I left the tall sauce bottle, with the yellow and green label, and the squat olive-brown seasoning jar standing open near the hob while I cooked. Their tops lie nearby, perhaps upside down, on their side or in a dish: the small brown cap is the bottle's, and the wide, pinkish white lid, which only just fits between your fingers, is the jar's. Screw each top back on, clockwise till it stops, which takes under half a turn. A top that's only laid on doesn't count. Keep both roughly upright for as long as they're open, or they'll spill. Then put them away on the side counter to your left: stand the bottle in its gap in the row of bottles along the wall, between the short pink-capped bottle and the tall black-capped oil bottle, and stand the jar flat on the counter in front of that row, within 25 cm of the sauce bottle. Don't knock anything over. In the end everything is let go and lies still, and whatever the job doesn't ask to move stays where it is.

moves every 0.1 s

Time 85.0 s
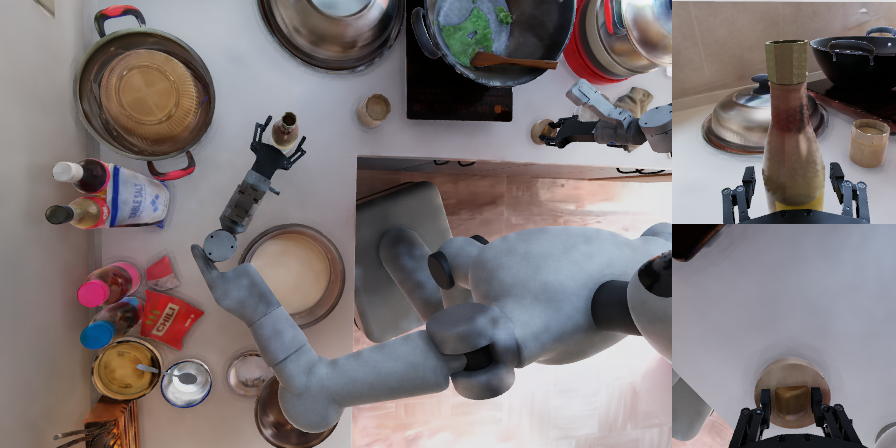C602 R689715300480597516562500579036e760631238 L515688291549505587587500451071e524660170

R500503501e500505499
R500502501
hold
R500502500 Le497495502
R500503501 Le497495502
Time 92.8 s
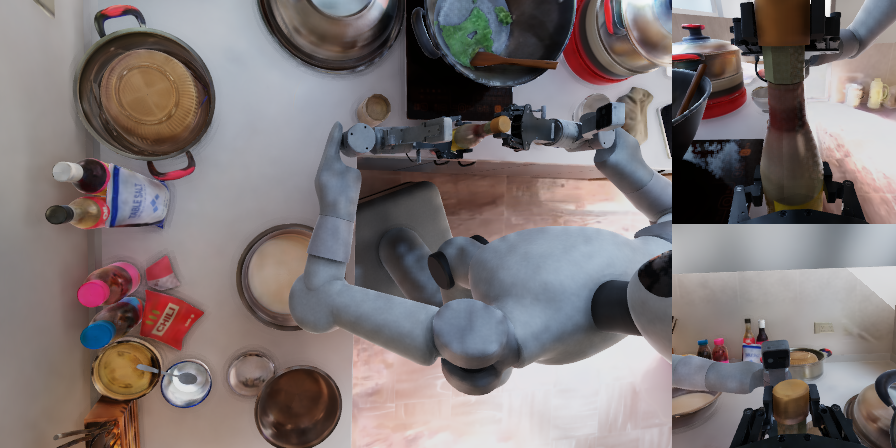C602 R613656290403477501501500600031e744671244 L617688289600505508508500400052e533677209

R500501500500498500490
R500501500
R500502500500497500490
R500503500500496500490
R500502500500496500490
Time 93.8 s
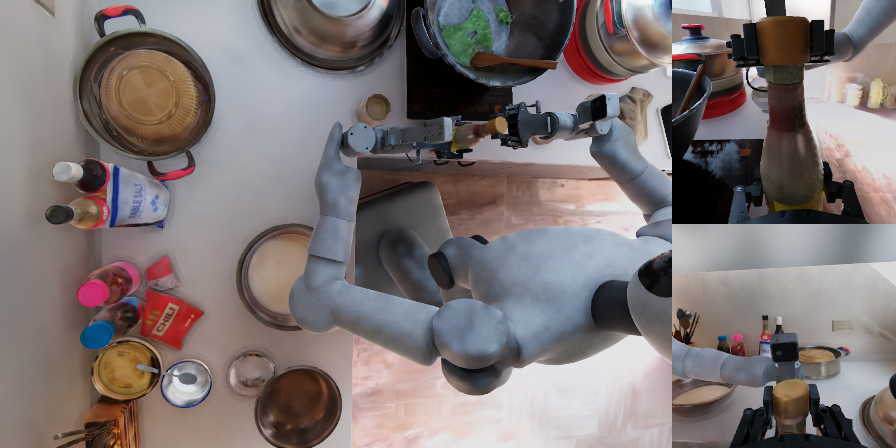C602 R613659290403477490490500599031e741673248 L617688289600505508508500400052e533677209

R500502500500495500490
R500502500500496500490
R500502500500496500490
R500502500500496500490
R500501500500497500490
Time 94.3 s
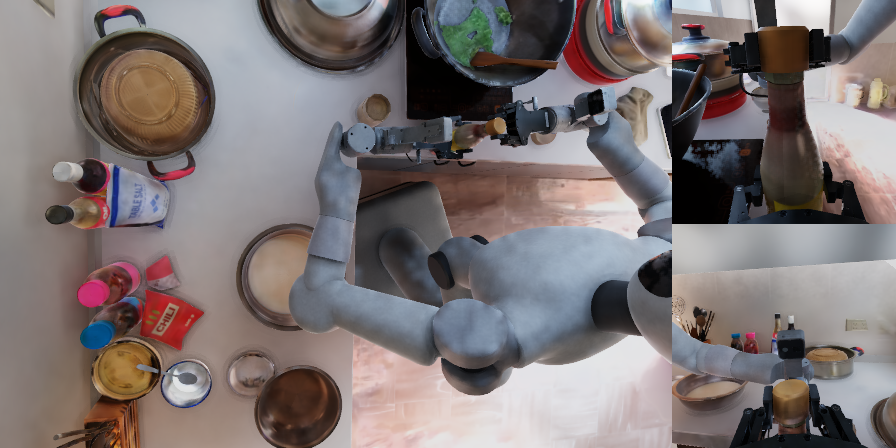C602 R613660290404477482481500598031e739674251 L617688289600505508508500400052e533677209

R500502500500498500490
R500503500500498500490
R500504500500497500490
R500505500
R500504500
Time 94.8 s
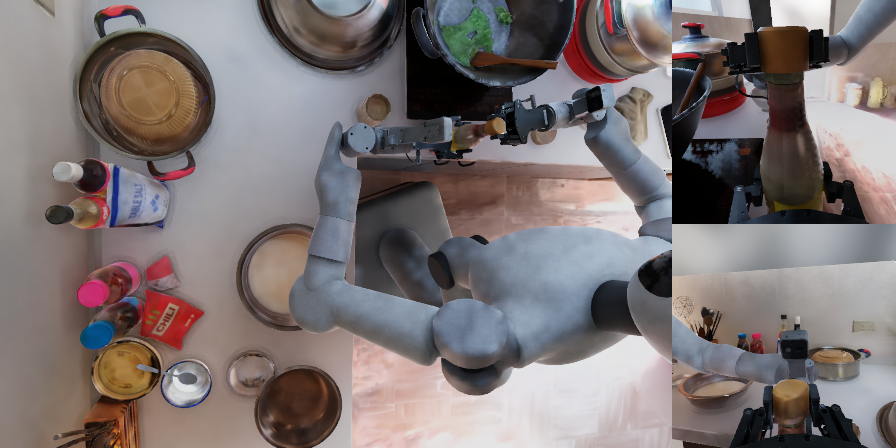C602 R613660290405476478478500598031e737675252 L617688289600505508508499400052e533677209

R500504500
R500504499
R500504499
R500504500
R500504500
R500504499
R500500500
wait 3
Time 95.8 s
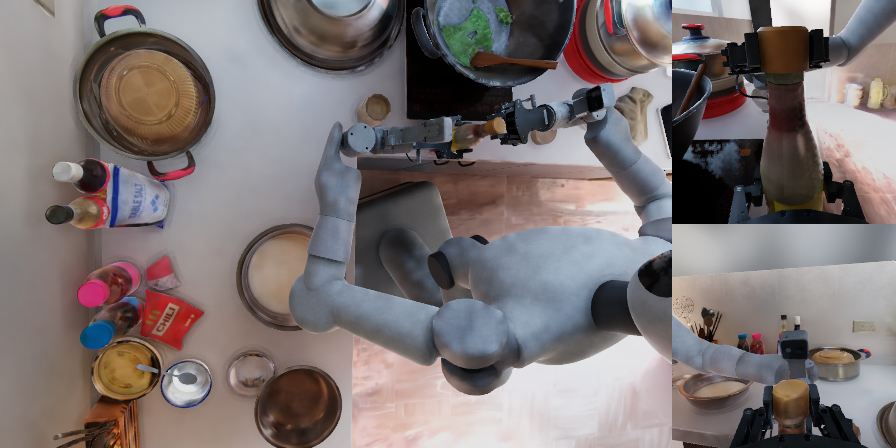C602 R613660290405476478478500598031e737675252 L617688289600505508508500400052e532677208

hold
R500501500500503500490 L500501500500497500490
R500501500500505500490 L500502500500493500490
R501502499500509500490 L500504499500488500490
R501502499500512500490 L499505500500485500490
R501502498500512500490 L499506498500484500490
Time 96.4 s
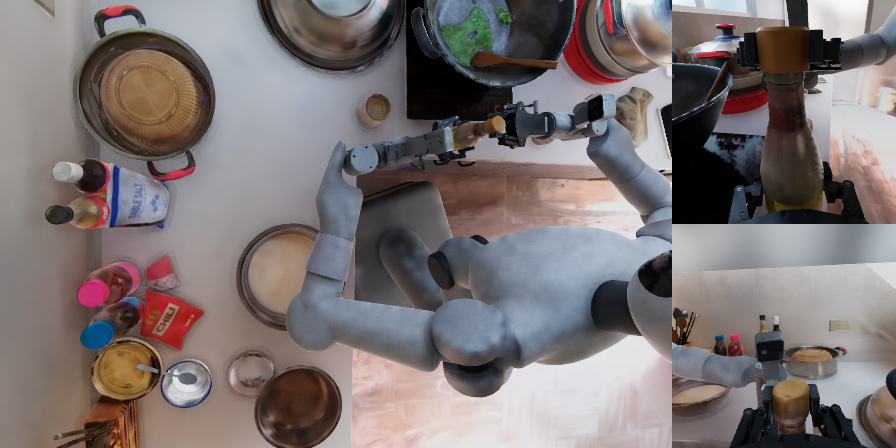C602 R613660291403476493493499600031e741674246 L617688291596504527527500404052e531676198

R501501498500512501490 L498507498499484500490
R501501498500513501490 L498508497499484501490
R500501498499513500490 L498510498499484501490
R500500498499512500490 L498511497498484501490
R501499498499512501490 L498511498498484501490
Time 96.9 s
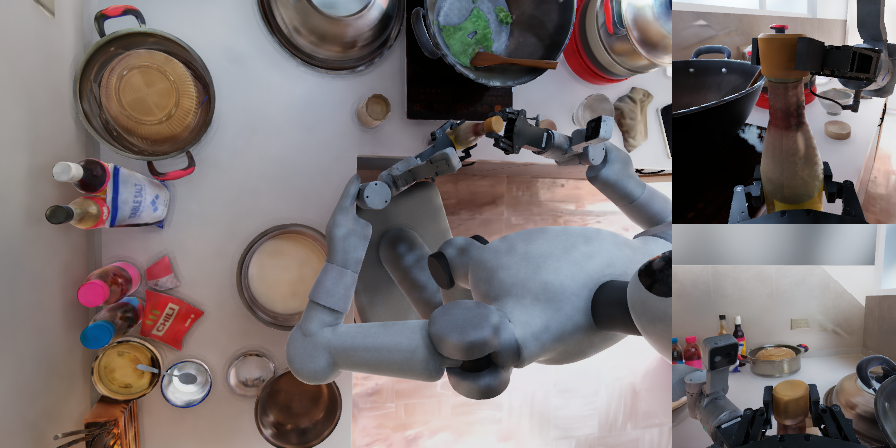C602 R613661291404477517517499598031e743673236 L617688292584502555555500416052e530675184

R501499498499512502490 L498511498498485502490
R501498499500512502490 L498511498498485502490
R501498499500512501490 L497511498497484501490
R501498499499513501490 L497511498497484501490
R501499499499513502490e489510472 L497511499497484501490
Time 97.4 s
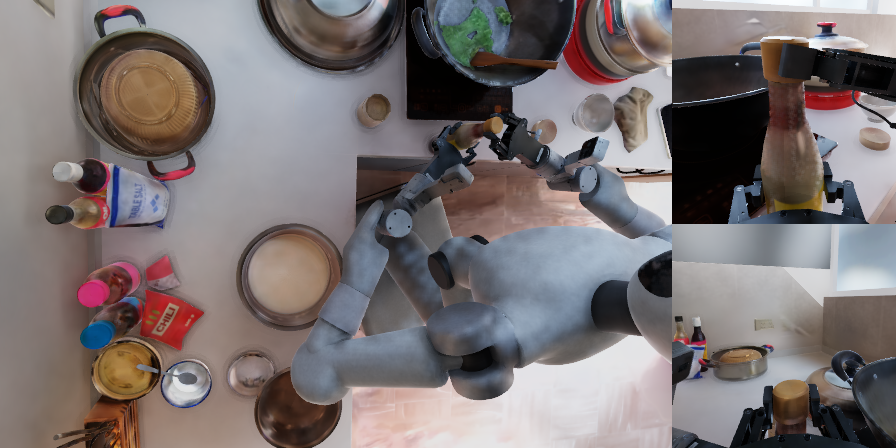C602 R613662291411476538540498592031e742675225 L616688292565502576576500435052e533675175

R501499500499513502490e487510471 L497511500497483501490
R501500501499513502490 L497511500497483501490e521513482
R501500500499513501490 L497511500498483501490e525515482
R501500500498513501490 L496512500498482501490
R501500500498513501490 L496511500497482501490
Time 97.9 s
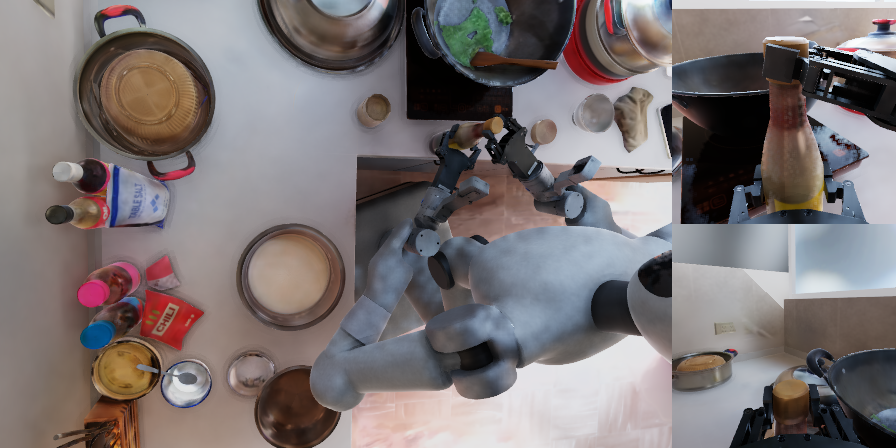C602 R613662291422476558560498580031e735679213 L616688292539502592592500461052e543681168

R501500501499511501490 L497511499497486500490
R501500500499508501490 L497511499497489500490
R501500501499504501490 L497511500497494501490
L498511500497497502490
R501501501 L498510499498499502490
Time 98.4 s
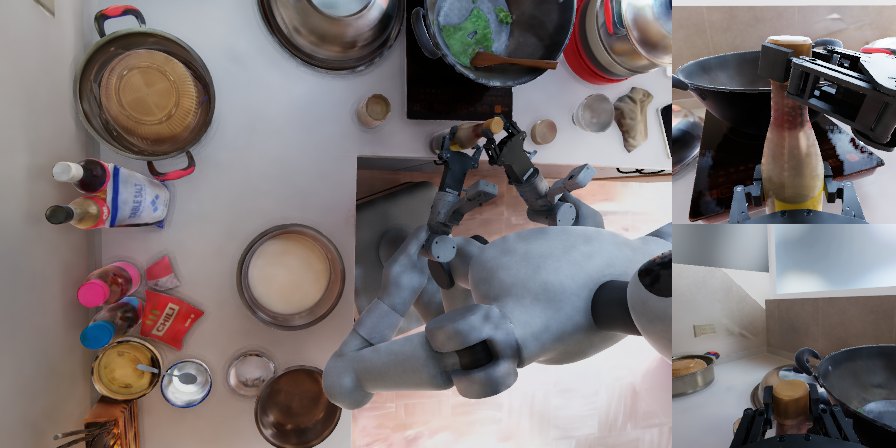C602 R613662291428476565567499574031e731681208 L616688292528502596596499472052e550685165

L497510499
R500500500 L500500500500500500490
hold
hold
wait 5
R500500500500500500514
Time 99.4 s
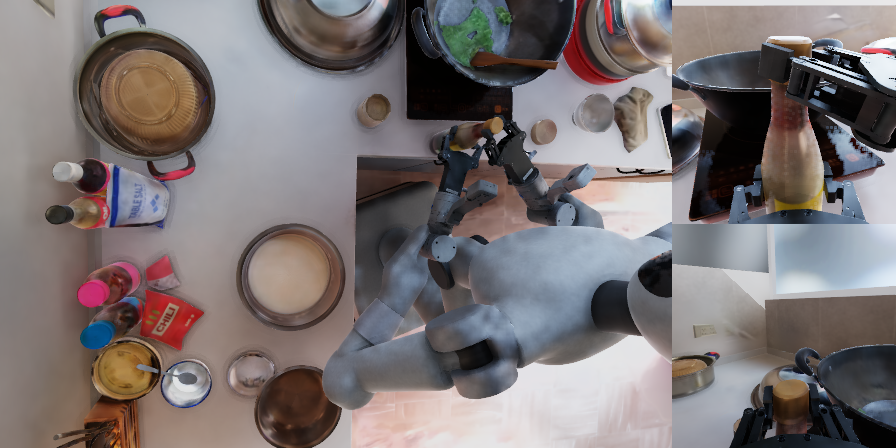C602 R613662291428476565567500574031e731681208 L616688292528502596596498472052e550685165

R500500500500500500511
R500500500500500500509
hold
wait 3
R500499500500496500500 L501501499500506500490
R500499499500493500500 L501501499500511500490
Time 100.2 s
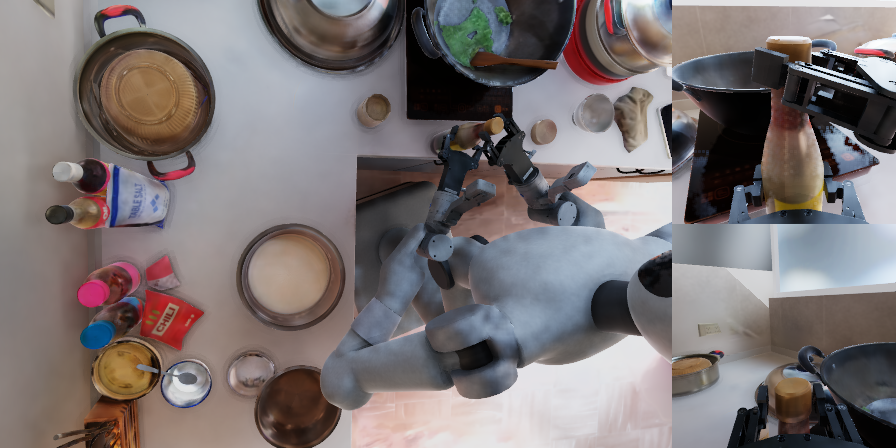C602 R613662291426477563565501576041e732680210 L616688292533502594594498467052e547683167

R500498500502486500500 L499501499500519501490
R500499500501479500500 L499501499500526501490
R501500501502479498500 L497501500501527502490
R501499502503481499500 L496501501501526502490
R501499502503487499500 L496501502500520502490
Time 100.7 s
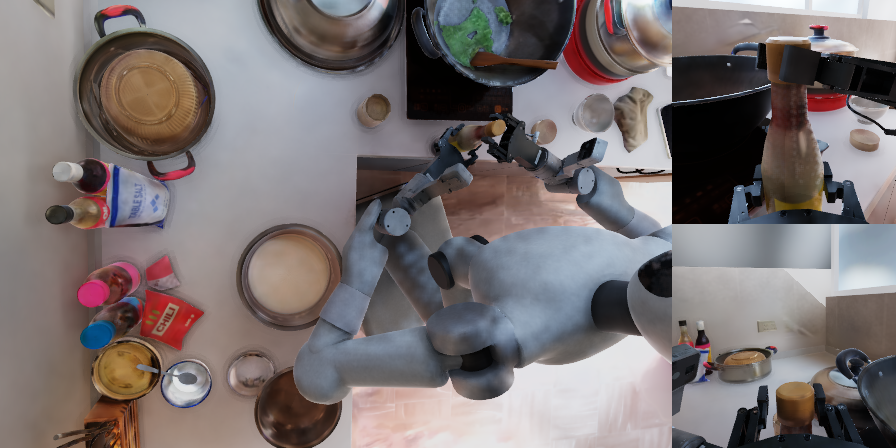C602 R613662290409476534535501594041e741676224 L618688291572501569569498428052e533676175

R501500503502492499500 L496501503500513501490e497502514
R500499501501495500460 L497501502500506501490e502504506
R501499502501499500460 L498501502
R501499500500500500469e499502497 L499501501
R500499500500500500469
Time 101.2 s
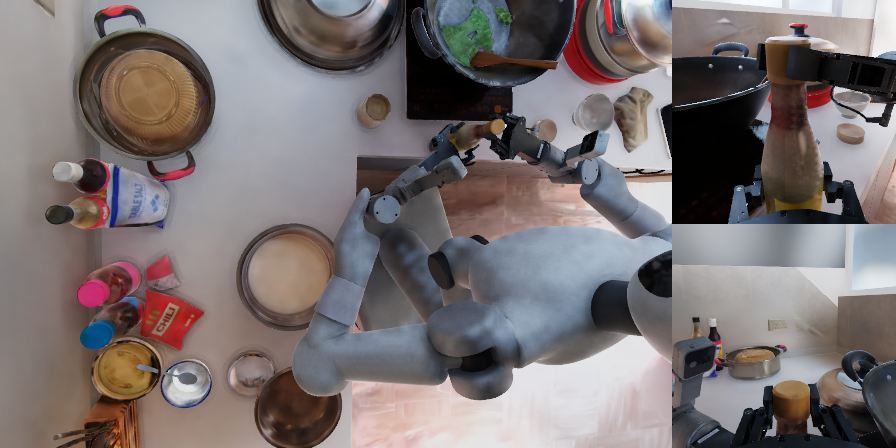C602 R613662291407476529530500595031e742675228 L617688291578502562563499422052e533676178

R500499500501500500469 L499501501
R500499500501501500490 L499501501500497500490
R500499500500503500490 L499501501500494500490
R500499500500505500490 L498501501500491500490
R500500500500507500490 L498501501499489499490
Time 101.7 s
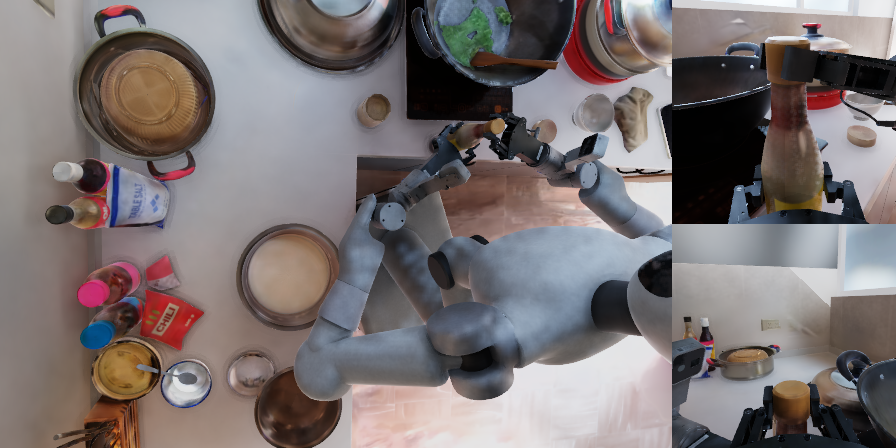C602 R613662291409476534535499594032e741676226 L617688291572502570570499428052e534677176

R500500500500509500490 L499501501499488499490
R500500500500500500490 L500500500500500500490
R500500500500500500490 L500500500500500500490
R500500501502503499490 L498500502501497501490
hold
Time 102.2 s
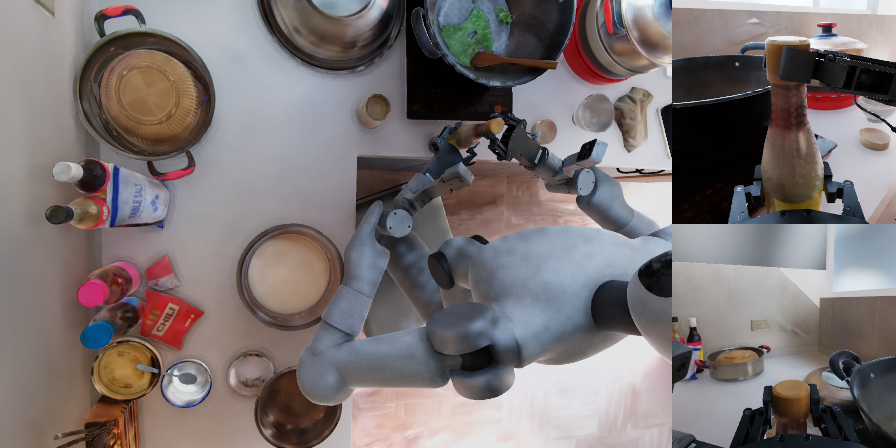C602 R613662291411476538540498592032e740676223 L616688292567502574574500433052e535677173

hold
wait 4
L500500500500498500490
R500500501500502500490 L500500500500496500490
R500500501500505500490 L500500500499494500490
R500500500500500500490 L500500500500500500490
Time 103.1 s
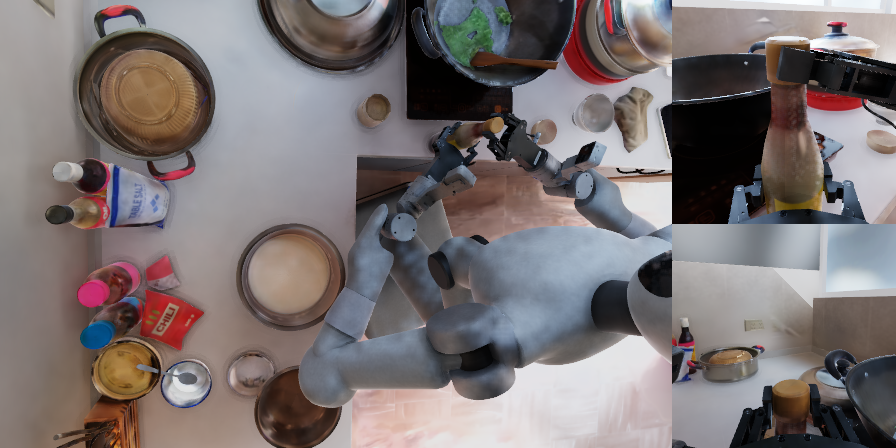C602 R613662291412476541543498590032e740677221 L616688292563502577577499437052e536677172

R500500500500500500490 L500500500500500500490
hold
hold
hold
hold
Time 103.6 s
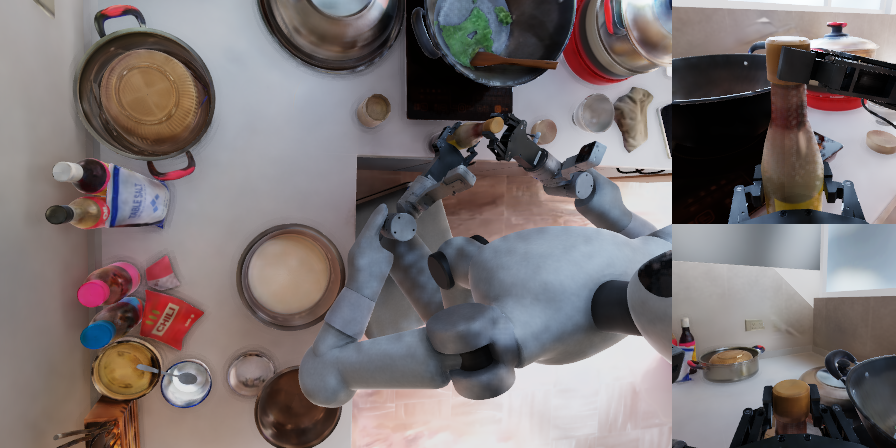C602 R613662291412476541543498590032e740677222 L616688292563502578578499437052e536677172

R500500500500500500522
R500500500500500500522
R500500500500500500519
R500500500500500500505
hold
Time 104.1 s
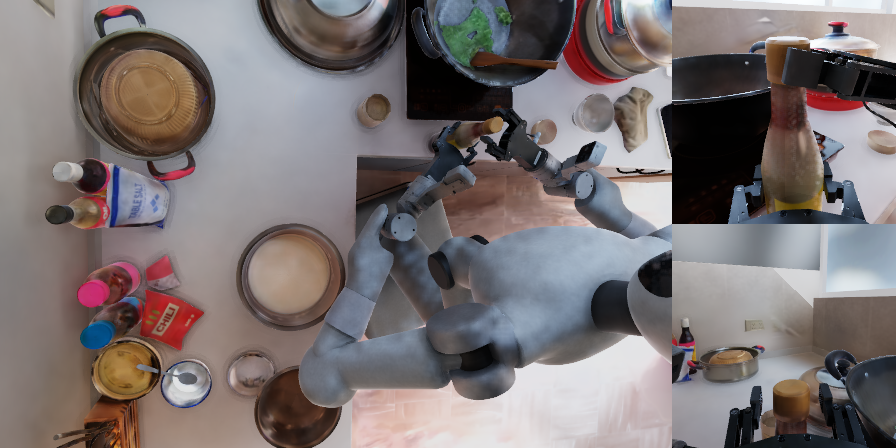C602 R613662291412476541543498590053e740677222 L616688292563502578578499437052e536677172

hold
hold
R503500499500497500500 L500500500500500500520
R507500499500494500500 L500500500500500500520
R514502499500488499500 L498499497500502500517
R520503498499484499500 L495498494500503500505
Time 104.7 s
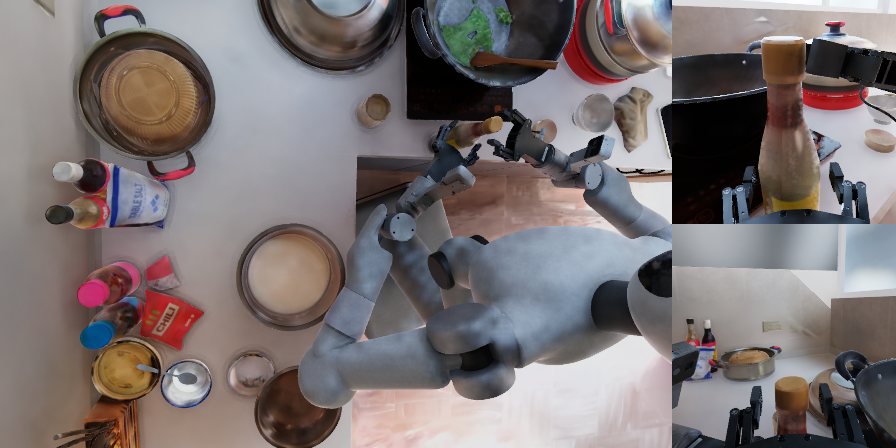C602 R617661290407476529530500595053e745671226 L616688291564502577577499436070e535676172

R531510500500483494500 L488497490500506500500
R538517501500483490500 L484496486500509500500
R545528505501488484509e525449512 L479490486497512504500
R550536507502492480509e520452500 L477483486495516506500
R552538506500496479512 L477471491492519510491
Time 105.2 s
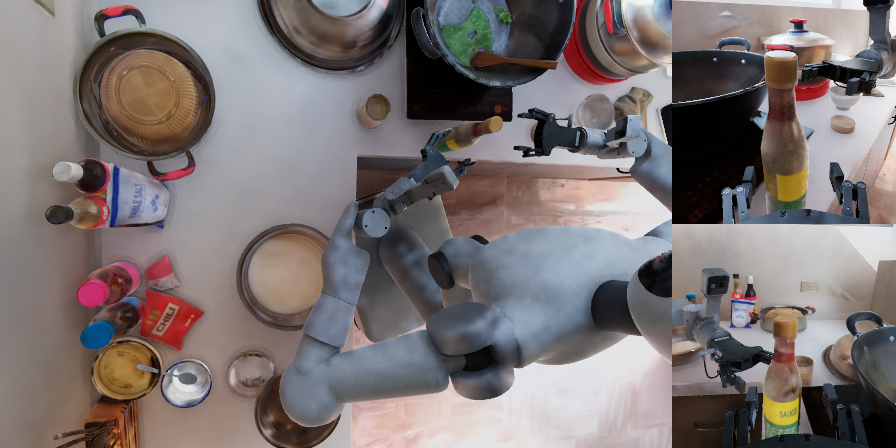C602 R638673291400498506506495600061e756649230 L607684283580511559560496420069e525663173

R551538506499500479508 L477465496487520513491
R554538505496508480507 L481460500489518513487
R558538505495514481500 L483461503491516512492
R559536502493521483500 L491465505494513512493
R559535501491526485500 L497469509497510513500e497501546
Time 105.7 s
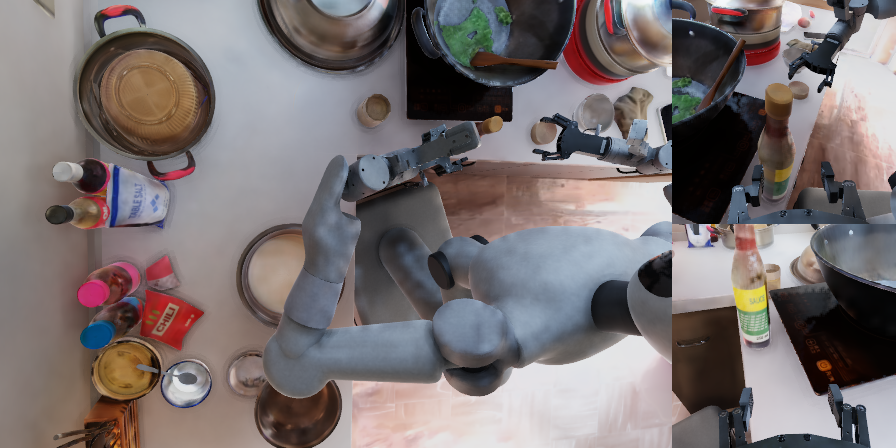C602 R667692293409533526527499596069e755641207 L600668282587541527535488407054e518656190

R560535499490528486500e471499432 L505475509499507512500e499499542
R560535499491527485500e465505439 L510479511502504511500
R551526501493524488500 L512483509503504511500
R543523500494520490500 L512483508503504511500
R530517499495514492500e478511477 L510486507503503510500
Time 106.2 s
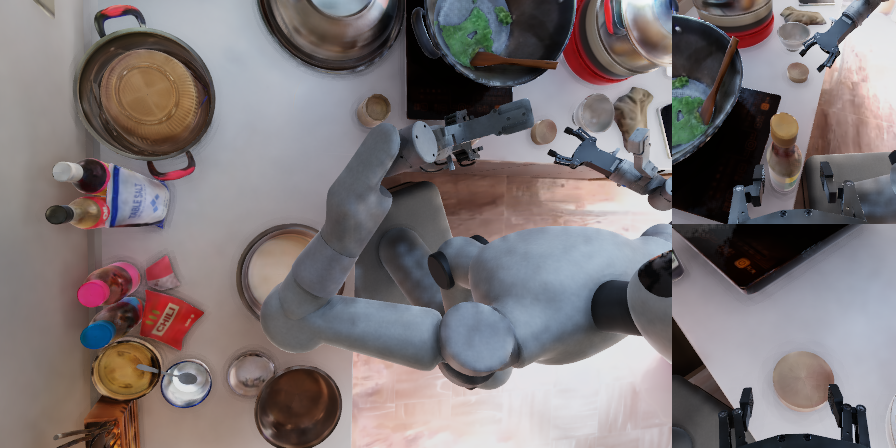C602 R693708293437558552565501576069e742640184 L604660286578558522530496405053e518653208

R520511499497509495500e477519481 L509488507502503509500
R508501503500505499500 L507491504501502506500e497478516
R502500501 L506493503501502504500e496479508
Re493509497 L500498502501501503500
Re494509497 L501498501
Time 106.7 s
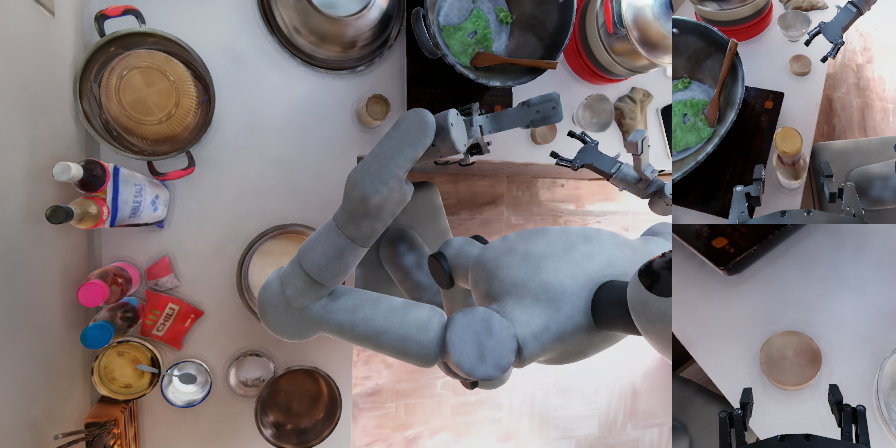C602 R697710293442561555569500572069e736646179 L606657288573565521528500404053e518646215

R500498502
hold
hold
hold
R499501501 L502501500
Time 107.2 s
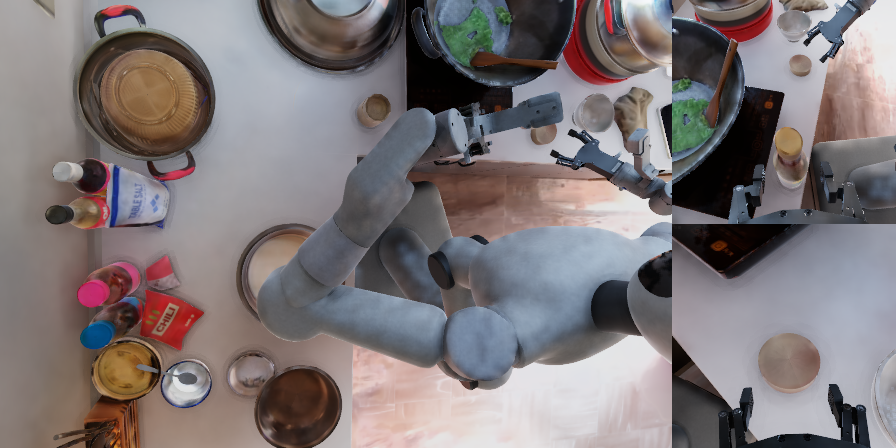C602 R697710293442560555569500572069e736647179 L606657288573565521528500404053e518646215

R499502501 L504502501
R496505504 L509505503
R493508506e496518504 L512507504
R489510510e497522507 L514509504500501499500e502499506
R487510513 L514509504e502498506
